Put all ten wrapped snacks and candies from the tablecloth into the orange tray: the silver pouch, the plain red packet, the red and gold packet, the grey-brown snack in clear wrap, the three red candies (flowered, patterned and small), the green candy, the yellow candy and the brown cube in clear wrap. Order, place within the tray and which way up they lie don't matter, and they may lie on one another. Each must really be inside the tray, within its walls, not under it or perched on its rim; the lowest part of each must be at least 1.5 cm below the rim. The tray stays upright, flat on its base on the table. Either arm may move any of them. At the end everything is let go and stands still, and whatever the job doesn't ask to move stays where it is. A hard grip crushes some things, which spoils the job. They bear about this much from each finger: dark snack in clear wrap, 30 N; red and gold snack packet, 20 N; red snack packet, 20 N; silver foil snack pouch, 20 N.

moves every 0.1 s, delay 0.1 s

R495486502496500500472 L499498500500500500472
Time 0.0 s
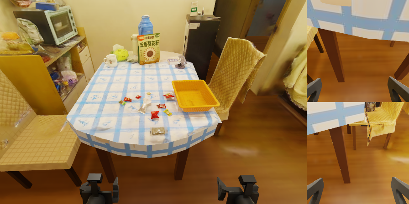C538 R577656326499535594600501500089e570646167 L451658325500538593600500500090e459646166 E500538

R487473504493500500471 L499495499500500500471
R487466506495500500484 L499494499501500500484
R484463509496499501500e503510523 L499494499
R487466506493500500500e504511528 L498494499
R486470506494499500500 L498494499
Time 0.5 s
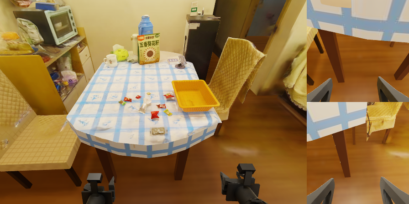C538 R574646326501546589600500499060e571648173 L451657325500538593600500500061e459646166 E500538

R487464508495499500500 L498493499
R485465507493499500500 L498494499e493499499
R485466506494499501500e647489561 L498492499e492501499
R487473505493498499500e652491569 L497489498e493508500
R485481503489499498500e641493578 L499491498e496513500
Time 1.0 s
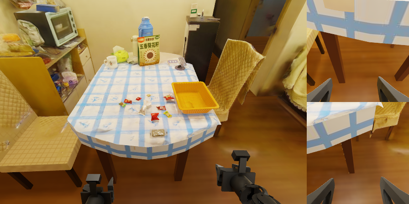C538 R570637328501552586600501498060e581652183 L452659325500537593600500499061e458647166 E500538

R482480503486499498500e623489583 L498496499
R477477501484497497500e599475574 L496497499
R480475499484492496500e596456569 L496493499501500500500
R485481497485493495500e573451552 L498493499
R487483497484490494500e570443547 L498490498
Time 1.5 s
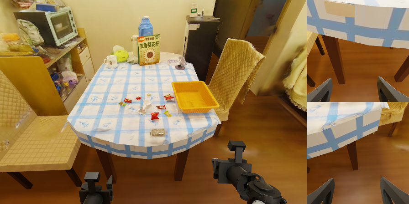C538 R565631330498558581600504500060e607648198 L452655325501536593600500499061e457645166 E500538

R487485499485487495500e566438545 L498489497
R490486501485486495500e563435544 L498487498
R491485502486486495500e558432544 L499488498
R492483503487486495500e553430546 L499488498501500500500
R492481504488486495500e553423551 L499488498
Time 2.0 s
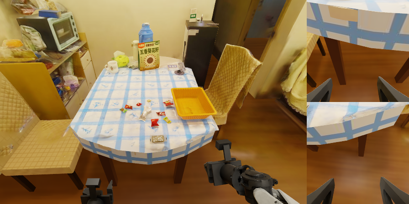C538 R553638326486573567598502519060e626638212 L446665322499536593600500501061e453645162 E500538

R493478505490487495500e554423557 L499488497
R494477505490487495500e544426556 L500488498
R493479505489486495500e541428561 L500488498e498486498
R492480505489485494500e537429566 L499489498
R491480505488483493500e533429569 L499490498
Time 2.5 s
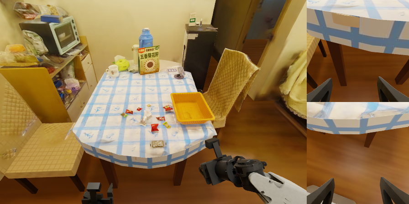C537 R553641330479581554594501535060e645623233 L449671326499535594600500501061e457646166 E500538

R490478505487482492500e532417576 L499491498
R489474505485480491500e532402583 L498492498
R497474502485481491500e534393577 L498492498501500500500
R504474498485481491500e535385570 L497491498
R511474496485482490500e536379563 L498492498
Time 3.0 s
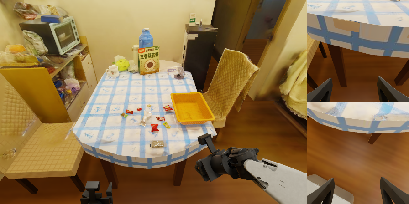C537 R548639330476585546589501546060e651611247 L449669325500535594600500500061e456646166 E500538

R519474494485483489500e537373557 L497491498
R525473492485483489500e536368551 L496487496
R530473490485483488500e536361546 L495485492
R535472488484484488500e535355541 L494483491498500500500
R540472487484484487500e533348537 L494483491
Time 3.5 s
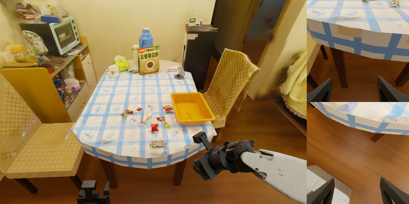C537 R546636329474588539583500556060e654599256 L447664324499534594600500501061e456645164 E500538

R545471485483484487500e531342533 L495482492
R549470484483484486500e529336529 L495482491499501500500
R554469483483484486500e528340521 L495484490
R557469481485487487500e528344512 L494483491498501500500
R557471484486488487500e525350510 L497487494
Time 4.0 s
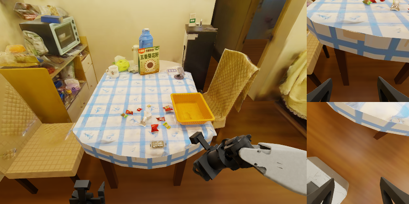C537 R545633326474591532577499564060e657583263 L444657320499537593600500501061e454641162 E500538

R558477486485489487500e522361508 L499491496
R559485486487491488500e521375502 L497488495
R557495487487492488500e517390501 L499489495
R554502490487492488500e513404501 L500490497
R552505490490493490500e513417497 L498488496
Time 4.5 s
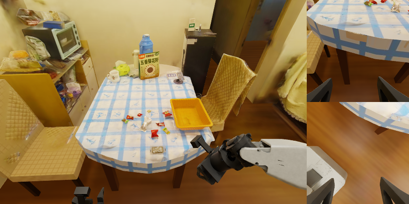C538 R548639322477594525573500569060e659576263 L443669317500538593600500500061e453644159 E500538

R547509492490493490500e509431498 L499488496
R542509492493494492500e508444495 L498483495499500500500
R532507496495496494500e503457499 L498488495
R517497503496498495500 L500491497
R504488502499498498500 L499489495
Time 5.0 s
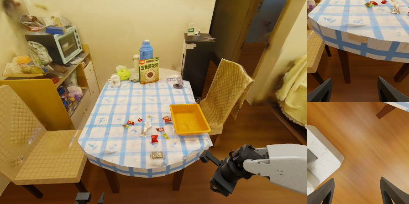C538 R557650317485598514568500574060e656563261 L436673316500538592600500501061e447639158 E500538

R500491498497496497500 L500489496
R502493494496496497500 L498483495499501500500
R503493495496496497500 L496481493
R504492494496496497500 L495478492
R504491493496497496500 L495478491499501500500
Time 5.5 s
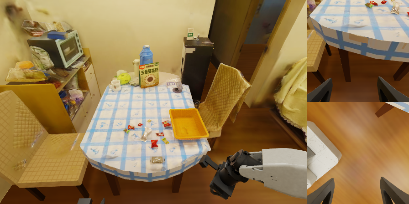C538 R565664321486598512563499578060e661571266 L441685316499540592600500501061e455643160 E500538

R505491493496497496500 L493479491
R504492493496496496500 L493479491498500500500
R504492493496496496500 L494478491
R504492493496496496500 L494478491
R503491493496496496500 L494479491498501500500
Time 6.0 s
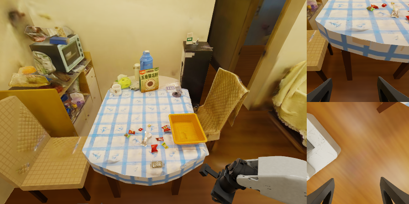C538 R566674315489599509560500580060e658574262 L437689311500541591600500500061e451640156 E500538

R504491494497497496500 L493479491
R504491493497497496500 L493478491
R503492493496496496500 L494478491499500500500
R504492493496496496500 L494479490
R504492494497497496500 L494478491498500500500
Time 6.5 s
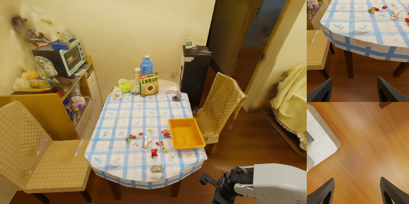C538 R568683314492600506556499583060e656579264 L433693308499543590600500501061e450639156 E500538

R503492493497497496500 L493478491
R503492493497497496500 L494478492498501500500
R502492493497497497500 L494480492
R502492494497497497500 L495481493e503474497
R501492496498498498500 L495483494e505483496
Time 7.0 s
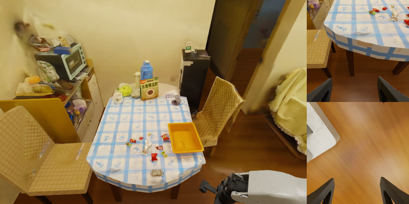C538 R570696316496600503550499586060e653586270 L429701307498546589600500502061e449640157 E500538

R499494497 L497488496e505485498
R499495497499499499500e499495500 L500490497499500499500e503492497
R500497498 L500492496
R500498497499498498500 L498491495
R500498497499498498500 L498491495
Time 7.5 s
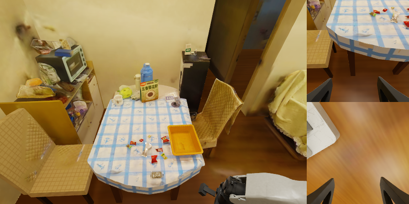C538 R574700310498600502549499587060e655588265 L431702302499546589600500501061e452640153 E500538

R501497496 L499491495
R498497498 L500493497
R498498500 L500496498
R498498500 L500498498
R498498500 L500498498
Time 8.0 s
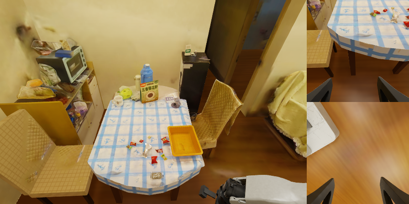C538 R575701309499600502549499587060e655587264 L431701301499547589600500501061e452638153 E500538

R498499500 L500498499
R498499500 L501498499
R499499499 L500498500
R499499499
hold
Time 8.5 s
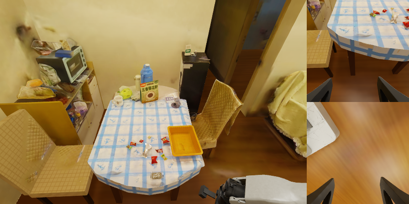C538 R575701309499600501549499587060e655587264 L431701301500546589600500500061e452638153 E500541

hold
E499642
E500642
E500601
E500527
hold
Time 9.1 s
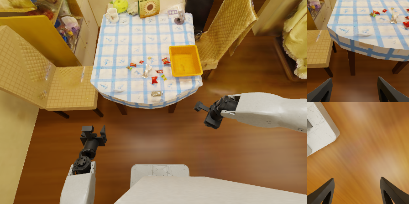C567 R570690308499600501549499587060e650576264 L426690301500546589600500500061e447627153 E500566

hold
B504503500
B508505500
B513507500
B516509501
B517510500
B517511500
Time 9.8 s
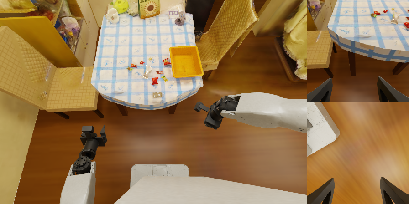C567 R572695309499600501547499588060e653581266 L428695298498546589600500502061e452632150 E500566

B517511500
B517511500
B517511500
B518511500
B518511500
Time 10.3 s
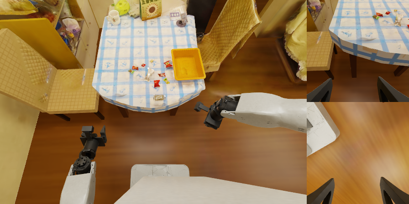C566 R574694307499600501550499586060e654580261 L430694301501546589600500499061e449631153 E500566

B518511500
B517511500
B517511500
B517511500
B517511500
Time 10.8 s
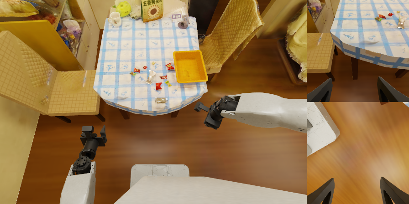C566 R580694309499600501550499586060e660580264 L436694304501546589600500499061e455631155 E500566

B517511500
B517510500
B517510500
B518510500
B518511500
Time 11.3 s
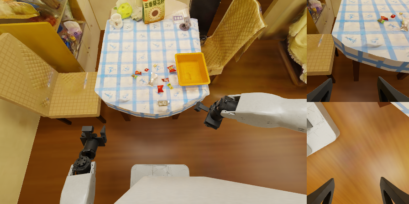C567 R572697304499600501550499586060e651583258 L427697299501546589600500499061e447634150 E500566

B518511500
B517511500
B517511500
B517511500
B517511500
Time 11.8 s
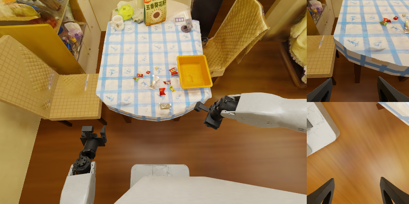C566 R572694307499600501550499587060e651580262 L427694301501546589600500499061e447631152 E500566

B517511500
B517511500
B517511500
B518511500
B518510500
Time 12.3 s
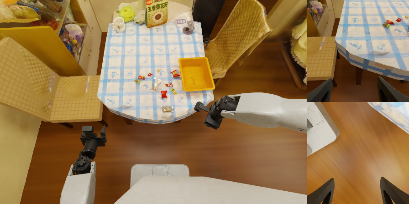C567 R574695307499600501549499587060e654581262 L429695299500546589600500500061e451632151 E500566

B518510500
B517510500
B517511500
B517511500
B517511500
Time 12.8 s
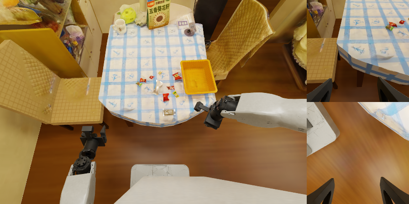C567 R575694308499600501549499587060e655580263 L431694300500546589600500500061e452631152 E500566

B518511500
B517511500
B517511500
B517511500
B517511500
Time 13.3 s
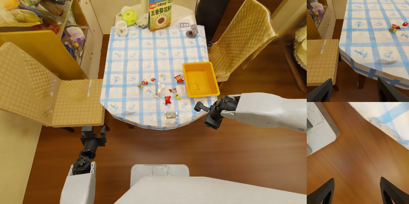C566 R574697311499600501549499587060e654583266 L429696303500546589600500500061e450633155 E500566

B518511500
B518511500
B518511500
B517511500
B517510500
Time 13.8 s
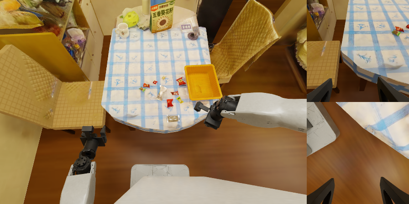C567 R572694305499600501550499587060e652580260 L428694298500546589600500500061e449631150 E500566

B517510500
B517510500
B517511500
B517511500
B517511500
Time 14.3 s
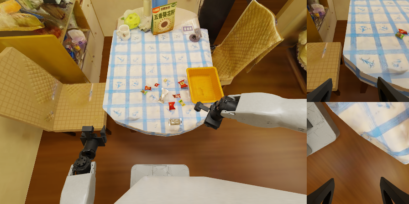C567 R576692305499600501549499587060e656578261 L432692297500546589600500500061e453629149 E500566

B518511500
B518511500
B518511500
B517511500
B517511500
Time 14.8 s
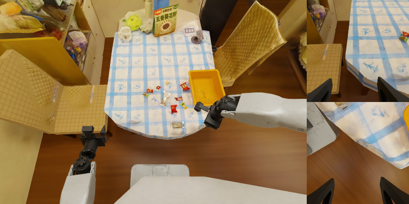C566 R573693309499600501549499587060e653579264 L429693301500546589600500500061e451630153 E500566

B517511500
B517510500
B517510500
B517510500
B517511500
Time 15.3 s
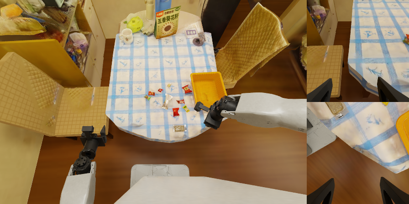C566 R571696310499600501550499586060e650582264 L427696304501546589600500499061e446633156 E500566

B518511500
B518511500
B518511500
B517511500
B517511500
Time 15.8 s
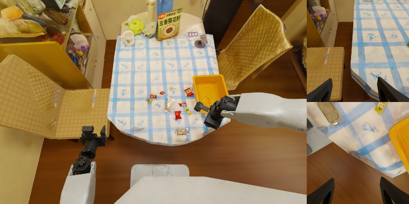C567 R571695308499600501549499587060e651581264 L427695300499546589600500501061e449632151 E500566

B517511500
B517511500
B517511500
B517511500
B517511500
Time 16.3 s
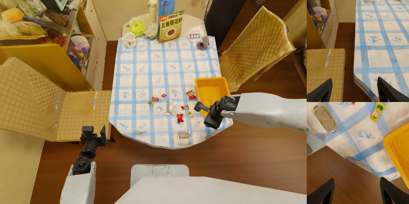C567 R568697308499600501548499587060e648583265 L423696300499546589600500501061e446633152 E500566

B518510500
B518510500
B518510500
B517511500
B517511500
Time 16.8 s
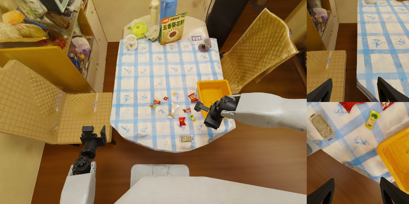C566 R571694307499600501550499587060e651580262 L427694300500546589600500500061e447630152 E500566

B517511500
B517511500
B513508500
B509506500
B505504500
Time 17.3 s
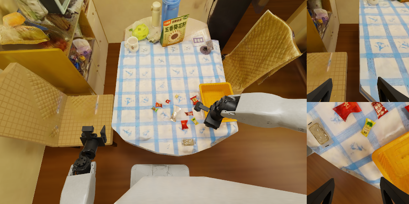C567 R574694306499600501550499587060e654580261 L430694300500546589600500499061e450631151 E500566

hold
hold
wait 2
R494504504500492500509
R487510507500484500509
R483514511500480500505
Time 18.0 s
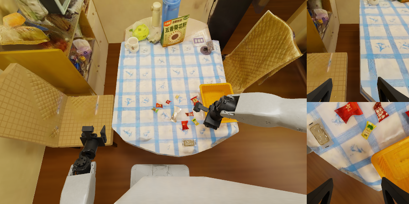C567 R573695306499600501543500590066e653581262 L430694299500546589600500499061e450631151 E500566

R481514509500480500500
R482514509500481500500
R483514509500481500500
R483514509500480500500
R482514508500480500500
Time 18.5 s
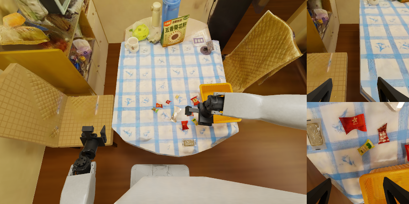C567 R565701312499600501509500600068e645586269 L430694299500546589600500499061e450631151 E500566

R482514509500480500500
R482515509500480500500
R482514509500481500500e481514508
R482514508500481500500
R482515506500480500500
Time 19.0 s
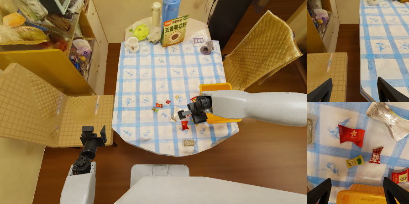C567 R556709317499600501471499596068e636592275 L430694299500546589600500499061e450631151 E500566

R482514509500480499500e480513508
R482513511500480500500e480515505
R481514509500481500500
R483515506499480500500
R483515507499480500500e480516502
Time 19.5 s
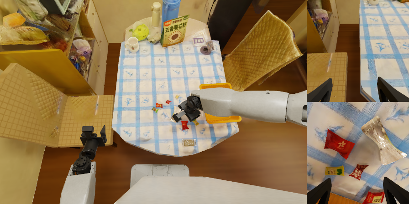C567 R549715321499600500442499581068e627597279 L430694299500546589600500499061e450631151 E500566

R482512511500480500500e481519498
R481514510501481500500
R485517500499482499500
R485512503499485500500e483516497
R488507507500487500500e488518491
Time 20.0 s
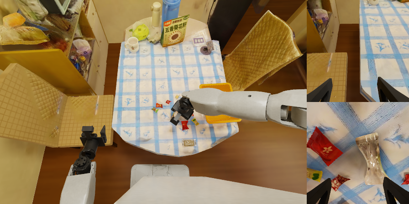C567 R542722325500600500418500557068e618603281 L430694299500546589600500499061e450631151 E500566

R493506503500494500500
R500510494499495499500
R497507497499494500500e495514489
R495505502500493500500e493517487
R494507499499494500500
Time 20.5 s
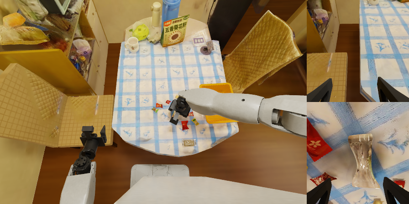C567 R538724329499600501411498545068e614610277 L430694299500546589600500499061e450631151 E500566

R495509495499493499500
R494506501500493500500e492513491
R495502502500496500500e495512490
R499504495
R503505491
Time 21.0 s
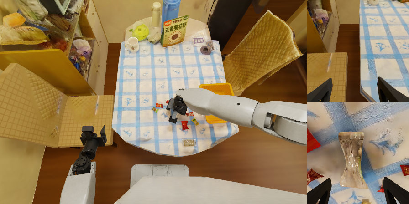C567 R536725330499600501407499537068e611615274 L430694299500546589600500499061e450631151 E500566

R501501498
hold
hold
hold
hold
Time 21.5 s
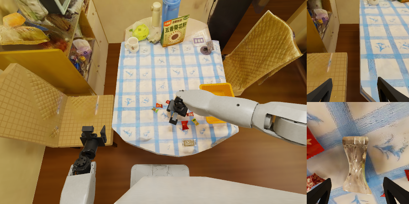C567 R537727329500600500407500537068e611615274 L430694299500546589600500499061e450631151 E500566

R501508498
R502515496500498500500
R502515495
R501514494e494514486
R499512498e493515485
R499513495
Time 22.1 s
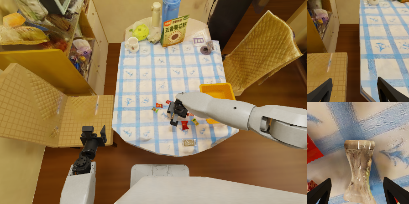C567 R538732329500600501407500536068e609618272 L430694299500546589600500499061e450631151 E500566

R500512493499498500500
R499506499
R499505500
R499506500e494506494
R499506500e494507493
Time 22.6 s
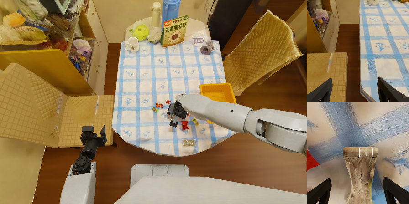C567 R538736328500600500406500535068e607621269 L430694299500546589600500499061e450631151 E500566

R499507496
R499504497499499500495
R499501499500499500495
R499500500500500500495
R499499500501500500495
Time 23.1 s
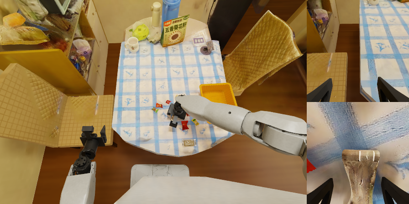C567 R538738327500600499406500535063e605623268 L430694299500546589600500499061e450631151 E500566

R499499500501500500495
R499499500500499500495
R500500500500500500495
R499499500500500500495
R499499500500500500495
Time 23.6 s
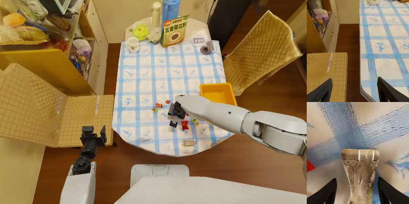C567 R538738328500600500406500535053e605623268 L430694299500546589600500499061e450631151 E500566

R499499499500500500495
R500499500500500500495
hold
hold
hold
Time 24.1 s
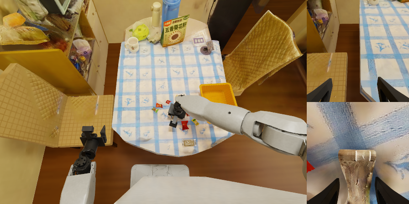C567 R537738328500600500406500535047e607622268 L430694299500546589600500499061e450631151 E500566

R501488500500500500495
R502478500500500500495
R507467501500499501495
R517461506501499500508
R526463510501498500500
R529468509501497500500
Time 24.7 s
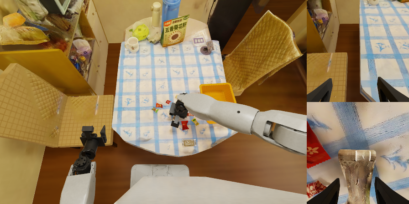C567 R539727326500600499405500532046e613619268 L430694299500546589600500499061e450631151 E500566

R532476506500496499500
R535480505500496499500
R537484506500496500500
R538486506500496500500
R539489507501496500500
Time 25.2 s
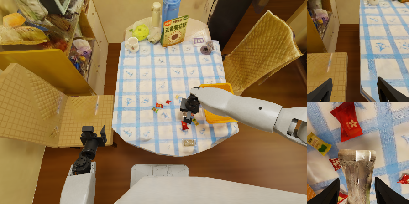C567 R554718328499600499403500525046e626611266 L430694299500546589600500499061e450631151 E500566

R539491506501496500500e522488490
R539494505500496499500e520490489
R539496504500497499500
R538498503500496500500
R540498504500496500500
